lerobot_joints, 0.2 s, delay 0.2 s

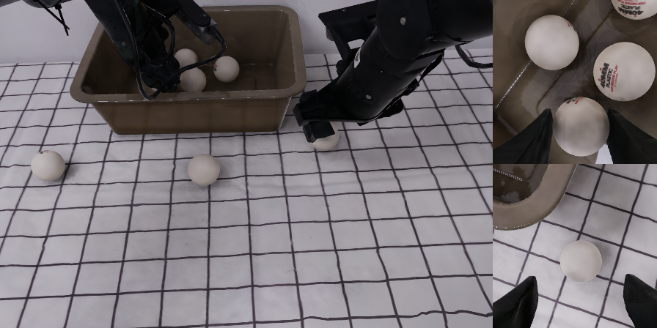R joints 21 109 -64 0 22 0, 408 -130 65, 42 17 -89, 37 -93 0, 62. L joints -19 143 -123 -4 51 36, 551 110 34, 35 -12 -93, -76 -62 -20, 39. Camera -16 -33 443, 69 2 -73, 0 -100 -3
{"right_j1.pos": 21.2, "right_j2.pos": 108.7, "right_j3.pos": -64.2, "right_j4.pos": -0.2, "right_j5.pos": 21.8, "right_j6.pos": 0.1, "right_grip.pos": 62, "left_j1.pos": -19.0, "left_j2.pos": 143.0, "left_j3.pos": -122.6, "left_j4.pos": -4.0, "left_j5.pos": 50.9, "left_j6.pos": 36.0, "left_grip.pos": 39}

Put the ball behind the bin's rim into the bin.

{"right_j1.pos": 21.3, "right_j2.pos": 109.1, "right_j3.pos": -64.5, "right_j4.pos": -0.1, "right_j5.pos": 21.7, "right_j6.pos": 0.0, "right_grip.pos": 62, "left_j1.pos": -19.0, "left_j2.pos": 142.8, "left_j3.pos": -122.6, "left_j4.pos": -4.0, "left_j5.pos": 50.9, "left_j6.pos": 36.0, "left_grip.pos": 36}
